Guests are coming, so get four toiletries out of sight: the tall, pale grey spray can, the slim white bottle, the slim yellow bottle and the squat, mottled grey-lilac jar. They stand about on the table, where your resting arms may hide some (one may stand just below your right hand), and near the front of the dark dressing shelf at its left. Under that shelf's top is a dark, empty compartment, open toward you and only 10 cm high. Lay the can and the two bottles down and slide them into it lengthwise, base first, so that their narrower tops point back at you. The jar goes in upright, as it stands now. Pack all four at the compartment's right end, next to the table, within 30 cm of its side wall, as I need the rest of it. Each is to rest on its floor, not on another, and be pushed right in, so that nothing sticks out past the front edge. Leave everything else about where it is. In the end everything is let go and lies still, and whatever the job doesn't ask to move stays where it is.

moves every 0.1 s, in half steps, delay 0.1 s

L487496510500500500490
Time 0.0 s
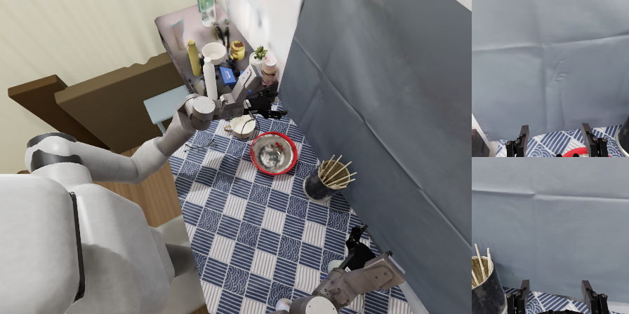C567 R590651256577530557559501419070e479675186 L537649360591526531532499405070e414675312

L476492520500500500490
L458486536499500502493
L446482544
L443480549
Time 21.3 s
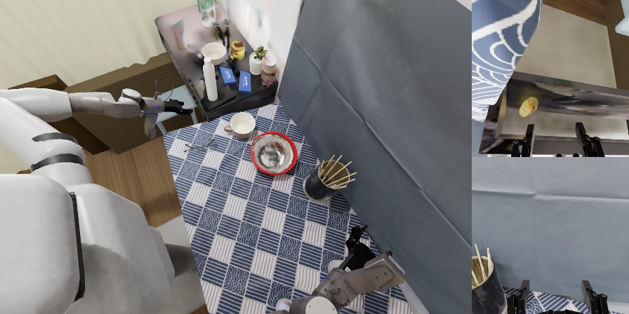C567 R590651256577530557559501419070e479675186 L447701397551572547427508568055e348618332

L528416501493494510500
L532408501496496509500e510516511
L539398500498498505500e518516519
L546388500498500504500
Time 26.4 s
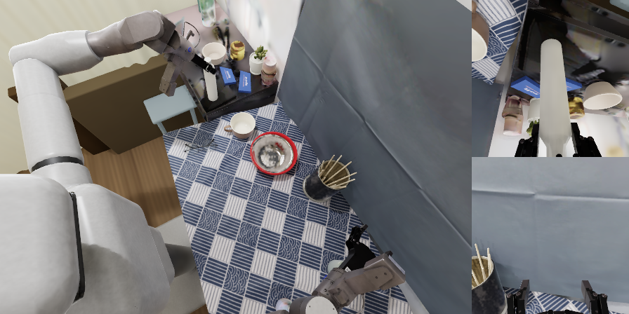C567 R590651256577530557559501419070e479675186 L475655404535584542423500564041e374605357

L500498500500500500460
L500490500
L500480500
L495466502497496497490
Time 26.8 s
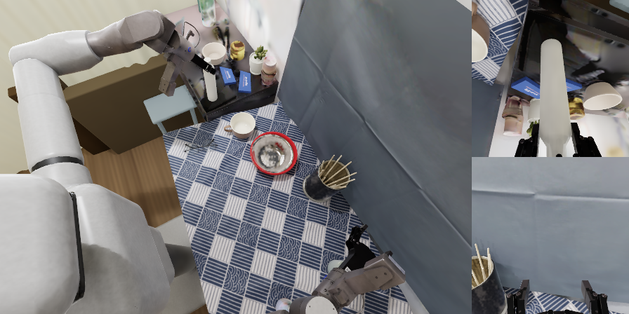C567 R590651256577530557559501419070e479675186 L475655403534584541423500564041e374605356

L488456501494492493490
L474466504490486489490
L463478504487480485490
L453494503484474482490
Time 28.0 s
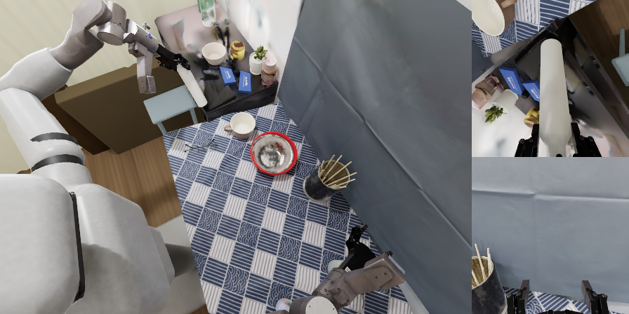C567 R590651256577529556559501419070e480675185 L448654401547584527412546510041e353618338

L443516501481472483490
L445520500479472484490
L450520500479472482490
L449524502479470482490
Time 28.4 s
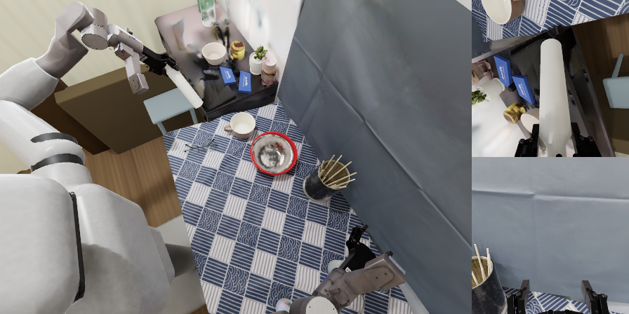C567 R590651256577529556559501419070e480674185 L439657401551582524417555489041e347620330

L449530502479470484490e475500456
L453532503479470484490e478498460
L450538504478470486490
L455542504479470484490
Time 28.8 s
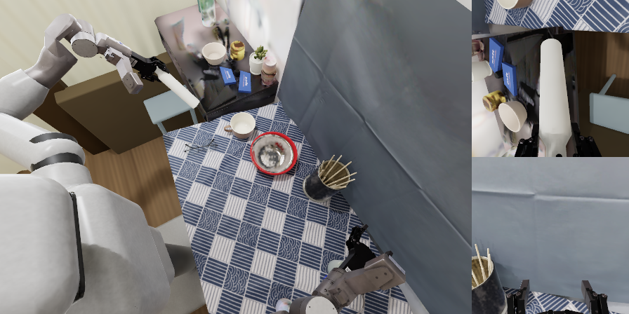C567 R590651256577529556559501419070e480674184 L430664401556580523429560463041e343622322

L455544504479470484490
R497500492497498497500 L456544505478470486490
R493498486494498493500 L458546506478470486490
R483496469485496485500 L460546506479470484490
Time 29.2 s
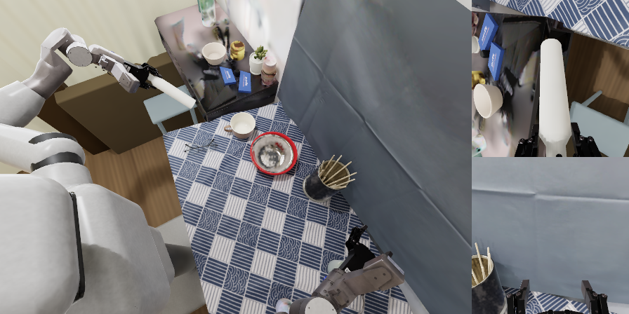C567 R589651255577529557560498420070e479674180 L421673402559578523445559440041e341624316

R476494455479494478500 L458548506479470484490
R472498444476494476500 L460548506479470484490
R471498441475494473500 L463546505479470484490
R472502444476492476500 L466544507479470484490
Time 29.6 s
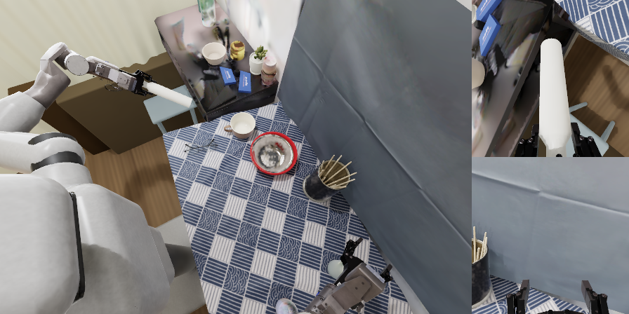C567 R584649245579523557561475425070e474672166 L413682403562574524467553422041e341628311

R472510444478492481500 L470544509479470482490
R476516446484494486500 L474542510481470483490
R478522451487496490500 L476542509481470483490
R481534454493496497500 L482540512482470481490
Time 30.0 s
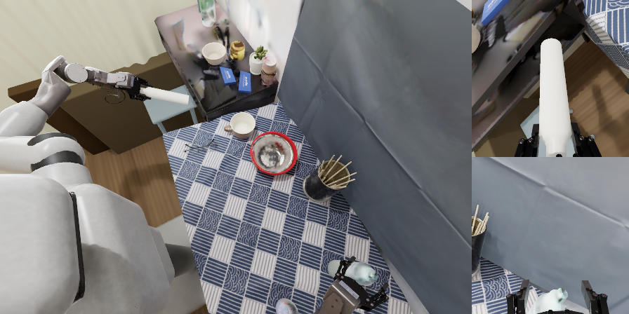C567 R579651235579521558561459432070e466667153 L408691405566570527490543410041e342633308

R481538459496494500500 L484540512480470480490
R485548460501496507500 L488538512483470479490
R488556462505498513500 L490536513483470479490
R491566466509500519500 L493536512483470479490
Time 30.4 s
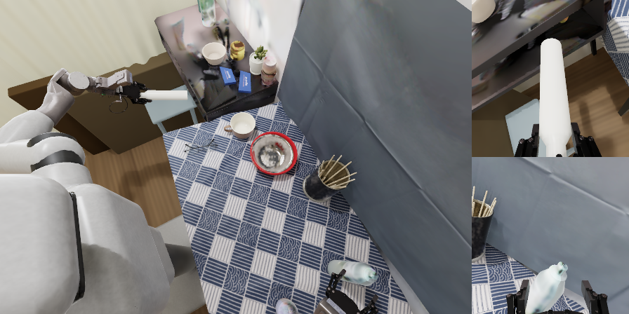C567 R575660229575522562565462435070e458664149 L405699407569565533516530406041e344639306

R494572469514500524500 L494536515483470479490
R496574474517500525500 L496534514483472479490
R499570478516500524500 L497530512486476483490
R499552482511500520500 L499522508490482487490
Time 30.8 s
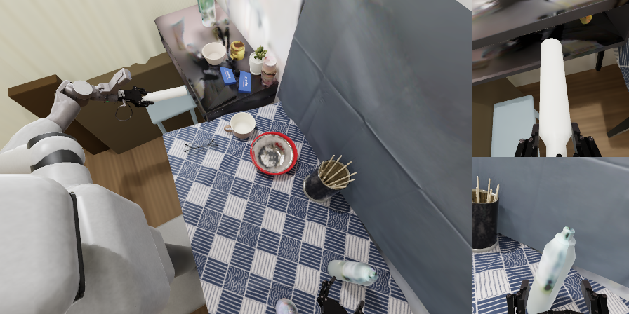C567 R574674225570528566571481432070e454664149 L403706410570560539537516409041e347644304

R502540486509500515500 L499518508492484488490
R502536490510500513500 L499516508491486490490
R503532493509502510500 L498514505493488490490
R503522493508502508500 L498510505495488491490
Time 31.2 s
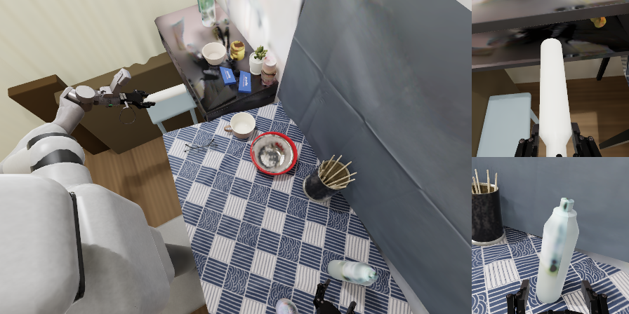C567 R574681223567530568573492432070e453665150 L403709411570557542547508412041e349648304

R502518495506500507500 L498510504496490494490
R502514495504500506500 L500506504497494497490
R505510498 L500506504496494494490
R504512500503500503500 L500506504496492494490
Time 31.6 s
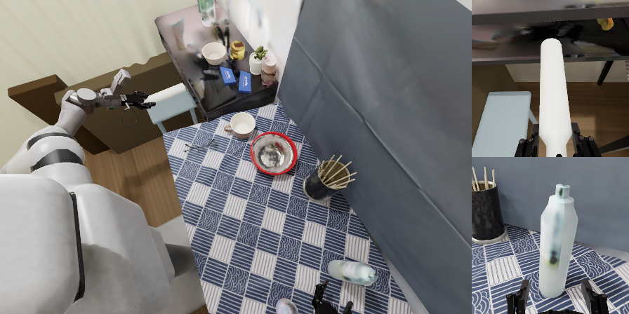C567 R574685222565531569573497432070e453665151 L403711412570556545552504414041e351650303

R504514502 L498508504496492494490
R504514502503500503500 L500508504496492494490
R504508502 L501504503
hold
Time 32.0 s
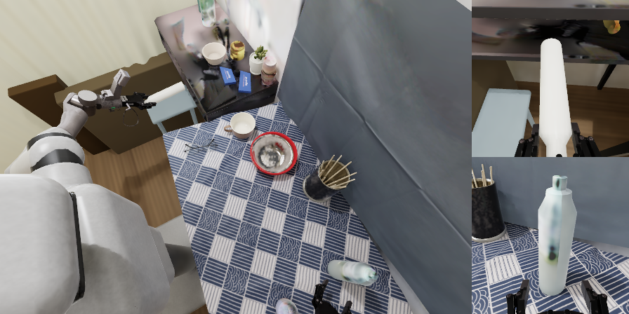C567 R574687222565532569573500432070e454666151 L402713412569556546556500417041e352651303

hold
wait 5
L510502507
L519502513
L539504526
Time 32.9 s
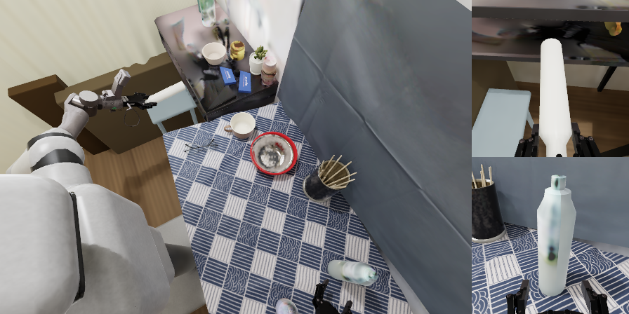C567 R574687222565531570573500432070e454666152 L404713413569555547556499417041e353652304

L554506537
L543502527
L543502527
L549508537
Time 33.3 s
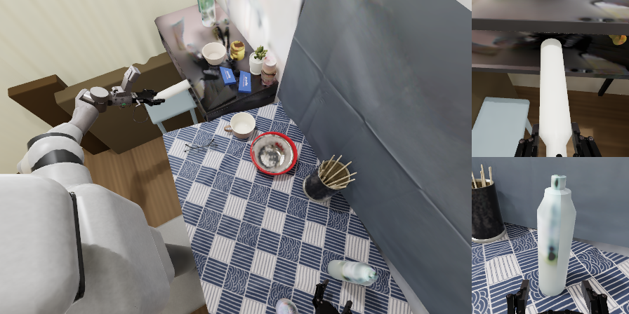C567 R574687222565531570573500432070e454666152 L413714419569555547557499418041e357654310

L551504533
L551504533
L554508537
L549502533
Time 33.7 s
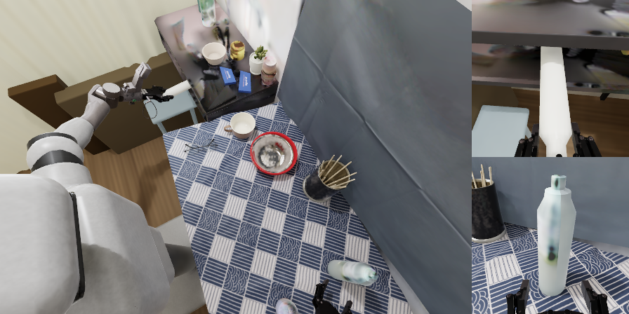C567 R574687222565531570573500432070e454666152 L425715427569555547556499417041e363657318

L548502534
L555506539
L549504533
R505504504 L549502533
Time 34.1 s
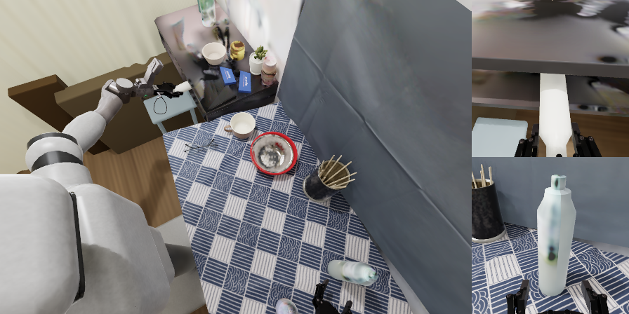C567 R574687222565531570573500432070e454666152 L434716433569555547556499417041e369658324

R509508509 L553506539
R511506509 L548502534
R522512520 L550500535503500499490
R532518532 L551504538
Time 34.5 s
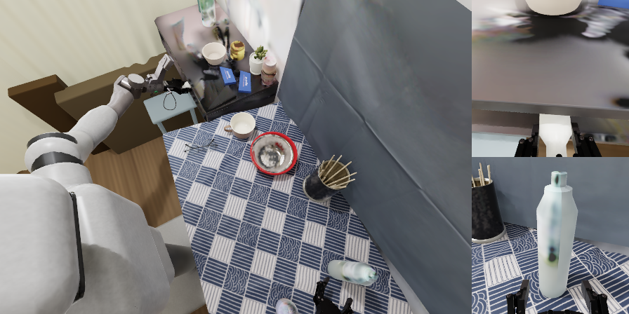C567 R577690226564532570573501432070e458668154 L445718440569555547556500417041e378658332

R527514527 L544502530
R526508525 L533500525
R526508525 L525504522
R524506526 L522504519
